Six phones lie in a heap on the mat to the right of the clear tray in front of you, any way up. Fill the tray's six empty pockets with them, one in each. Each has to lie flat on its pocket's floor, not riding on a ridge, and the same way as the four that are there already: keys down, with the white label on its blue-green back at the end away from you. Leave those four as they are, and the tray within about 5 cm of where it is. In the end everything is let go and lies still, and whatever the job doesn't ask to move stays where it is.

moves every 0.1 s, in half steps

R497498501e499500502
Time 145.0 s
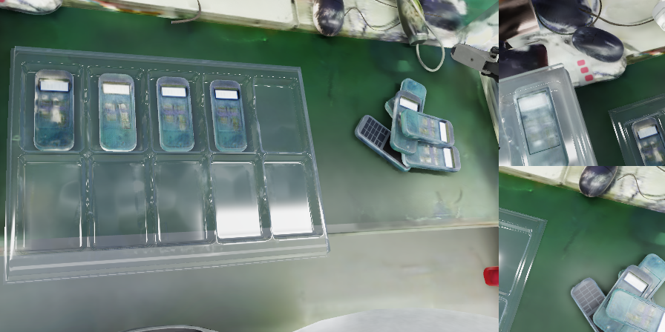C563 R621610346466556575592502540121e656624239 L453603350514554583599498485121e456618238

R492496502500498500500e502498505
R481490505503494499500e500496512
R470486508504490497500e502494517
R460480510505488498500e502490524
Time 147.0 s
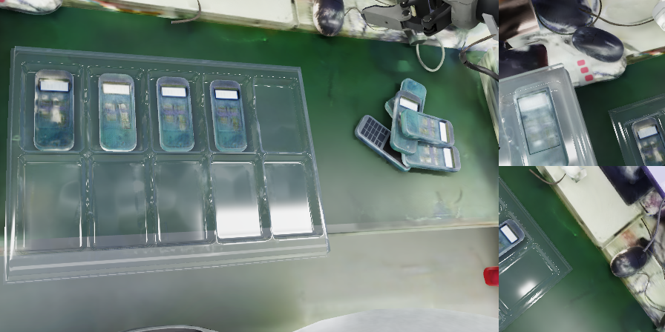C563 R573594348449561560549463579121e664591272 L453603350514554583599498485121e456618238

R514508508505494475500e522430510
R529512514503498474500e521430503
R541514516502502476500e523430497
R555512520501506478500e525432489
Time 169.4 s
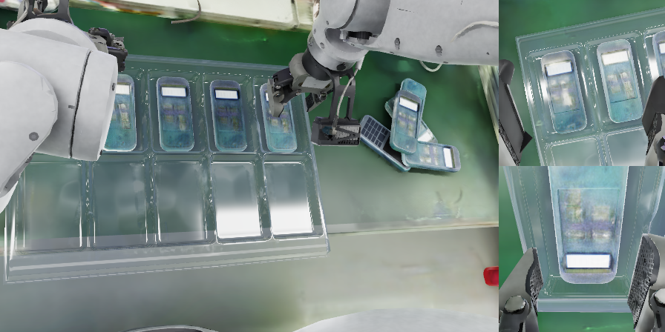C563 R576668338501599488401499487060e607551296 L494630331503573568600500495077e445611231

R530468501493510501505
R549464507493512501509
R561468507496512500506
R566474505496510500508
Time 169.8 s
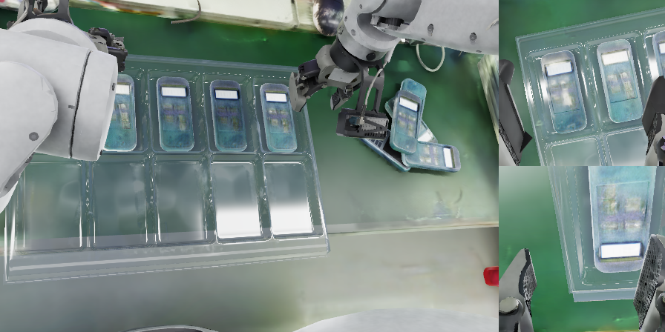C563 R584662338499599483400498494069e612547296 L494630331503573568600500495077e445611231

R567476503494510499506
R569480504494510499505
R569482504496508500500
R569486504496508500500
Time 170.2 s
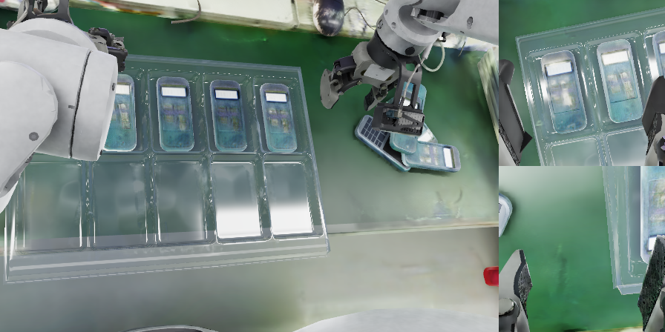C563 R597658338498598479400498501075e619544295 L494630331503573568600500495077e445611231

R570488503496510500500
R571490504496510500500
R573492505496508500500
R572494506496508500500
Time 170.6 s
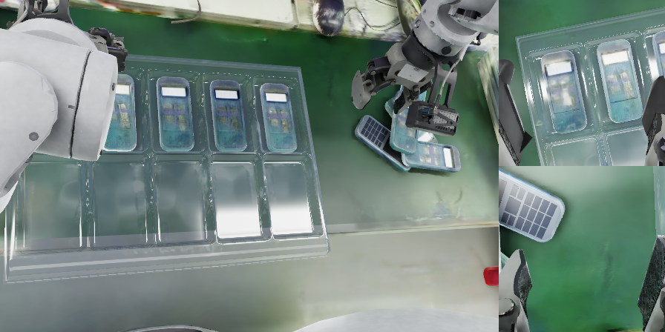C563 R610656338496597475400498507075e626544294 L494630331503573568600500495077e445611231

R571496504496510500500
R571502504496510500500
R572504502494508499500
R546504500497506498500
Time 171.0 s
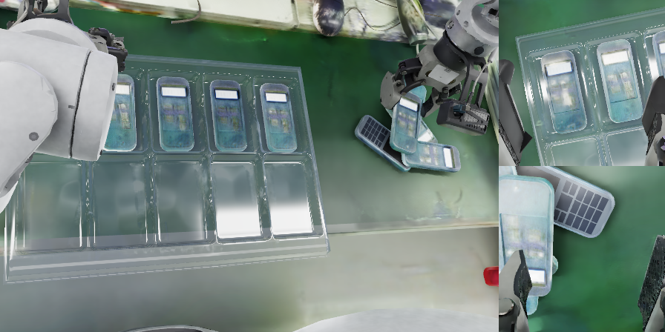C563 R623656339494596472401498513075e631547294 L494630331503573568600500495077e445611231

R539508499498506499500
R541510500496506500500
R547510499496506500500
R530508501
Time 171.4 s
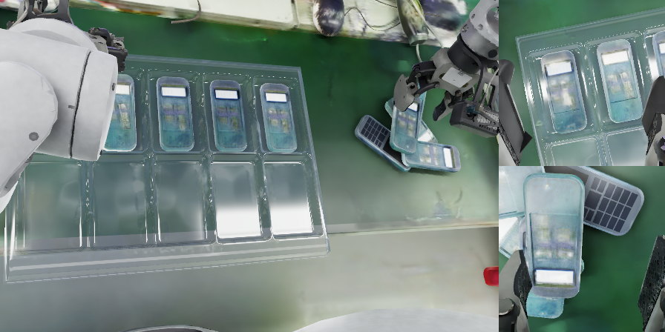C563 R629657339493595471401498516075e633549294 L494630331503573568600500495077e445611231

R523510499497504498500
R521512500497504498500
R522514498497504498500
R517512498497504501500
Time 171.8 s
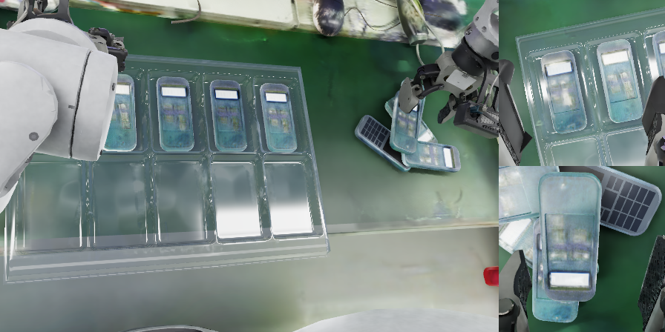C563 R633658339493595469402499519075e634552294 L494630331503573568600500495077e445611231

R514510499
R514510499498504499500
R514508499
R516510500498504499500
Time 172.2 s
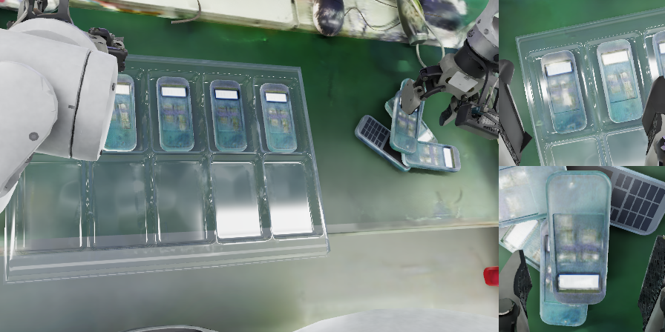C563 R635660339492594468402499521075e635554294 L494630331503573568600500495077e445611231

R513506498
R505504498
hold
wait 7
R507514520508500498500
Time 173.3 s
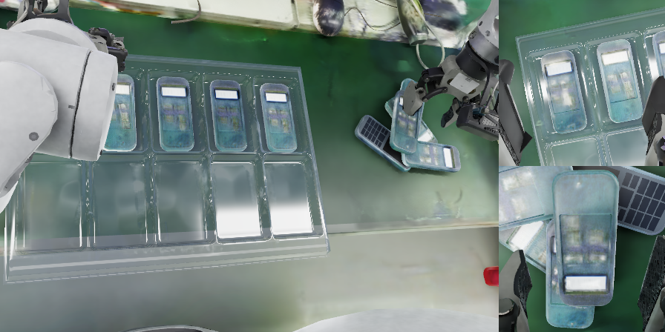C563 R636661340492595469403499522075e635556295 L494630331503573568600500495077e445611231

R511526541519500495500
R513536551526500494500
R510540552529500493500
R507542529521500496500
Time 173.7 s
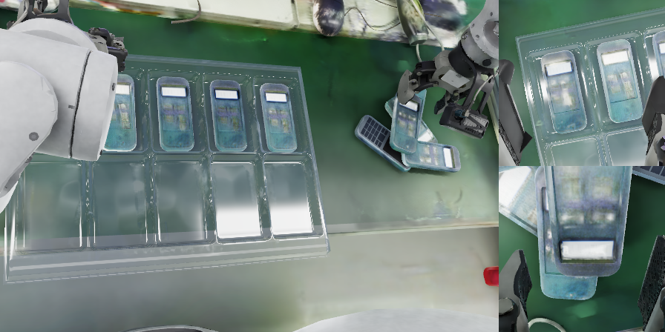C563 R639668350497599487402500522075e635558295 L494630331503573568600500495077e445611231

R501540507510500499500
R498532499
R498524499
R499512502500500500460
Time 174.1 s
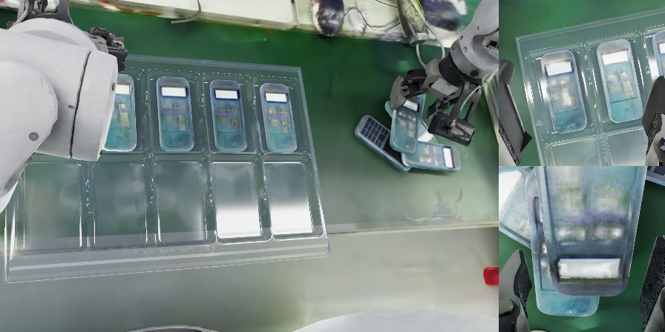C563 R640673350497599489402500522069e635561295 L494630331503573568600500495077e445611231

R499504502500500500460
R496500503500500500460
R496500500499500502460
R496500500500500500460
